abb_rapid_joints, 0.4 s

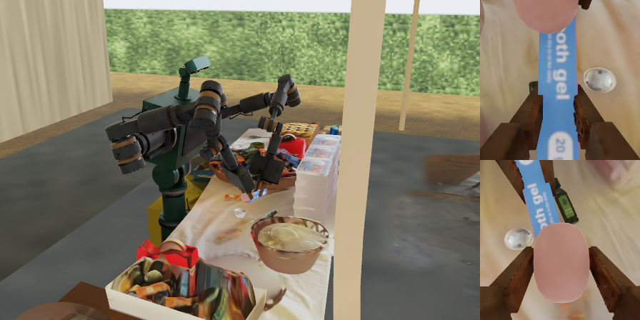R joints 30 86 128 121 32 -30 -80, 317 -67 138, 25 38 -89, 81 -59 -3, 37. L joints -31 85 26 -100 -126 38 35, 338 2 120, -17 -47 -87, -94 35 0, 18. Camera 865 -1682 906, -32 88 -34, 94 34 0
T_ROB_R: MoveAbsJ [30.3,85.8,127.6,121.2,31.5,-30.4,-80.2], vmax, fine, tool0;
T_ROB_R: g_MoveTo 37.2;
T_ROB_L: MoveAbsJ [-31.4,85.2,25.5,-100.4,-125.7,38.0,35.0], vmax, fine, tool0;
T_ROB_L: g_MoveTo 17.5;

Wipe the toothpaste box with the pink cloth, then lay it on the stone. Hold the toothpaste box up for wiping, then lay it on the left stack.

T_ROB_R: MoveAbsJ [31.3,86.5,127.1,121.2,32.6,-30.0,-80.5], vmax, fine, tool0;
T_ROB_R: g_MoveTo 17.6;
T_ROB_L: MoveAbsJ [-31.3,84.4,25.6,-100.5,-125.4,37.8,35.3], vmax, fine, tool0;
T_ROB_L: g_MoveTo 2.7;
